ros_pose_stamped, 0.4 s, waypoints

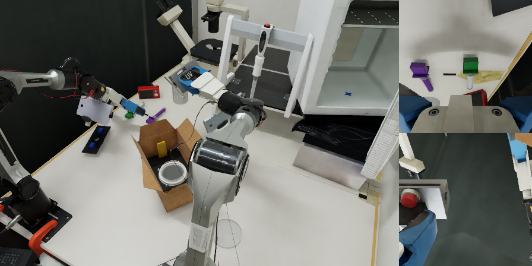R 485 8 291, 46 87 -19, -86 39 -32, 33. L 468 290 65, 51 2 -86, -2 100 1, 47. Camera -208 -416 820, 63 35 -69, 48 -88 -1
right_pose: {position: {x: 0.4848, y: 0.0083, z: 0.2915}, orientation: {x: -0.501, y: 0.587, z: 0.233, w: 0.592}}
right_gripper: {position: 0.0333}
left_pose: {position: {x: 0.4676, y: 0.2902, z: 0.0651}, orientation: {x: -0.006, y: 0.965, z: 0.007, w: 0.263}}
left_gripper: {position: 0.0473}

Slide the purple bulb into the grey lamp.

right_pose: {position: {x: 0.4848, y: 0.0083, z: 0.2915}, orientation: {x: -0.500, y: 0.587, z: 0.233, w: 0.592}}
right_gripper: {position: 0.0206}
left_pose: {position: {x: 0.4733, y: 0.2199, z: 0.0824}, orientation: {x: 0.039, y: 0.964, z: -0.012, w: 0.262}}
left_gripper: {position: 0.0484}
